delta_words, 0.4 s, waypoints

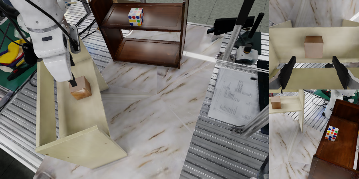R -278 394 336, -15 99 -4, 29 0 -96, 84. Camera 771, -15 84 53, 98 18 0

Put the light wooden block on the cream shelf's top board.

done
